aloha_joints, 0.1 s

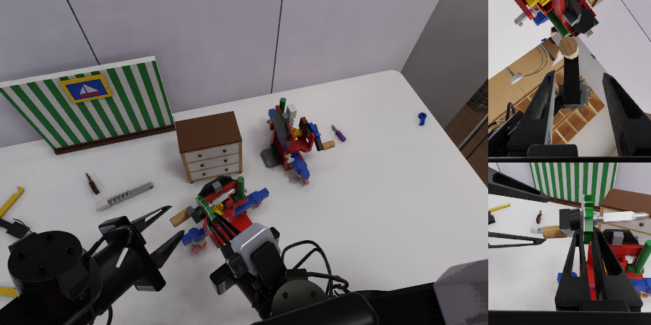R joints 76 99 -46 -46 -52 6, 231 23 228, 91 40 -9, 40 -92 -4, 7. L joints -45 74 -49 -1 -3 -132, 248 86 220, 59 -68 -43, 74 26 62, 39. Camera 58 25 663, 51 -13 -85, -26 -97 0
[-0.782, 1.292, -0.859, -0.024, -0.054, -2.307, 0.42, 1.331, 1.723, -0.811, -0.806, -0.909, 0.104, 0.07]

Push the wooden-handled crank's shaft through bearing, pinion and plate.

[-0.782, 1.292, -0.859, -0.024, -0.054, -2.307, 0.43, 1.348, 1.776, -0.853, -0.840, -0.973, 0.085, 0.00]
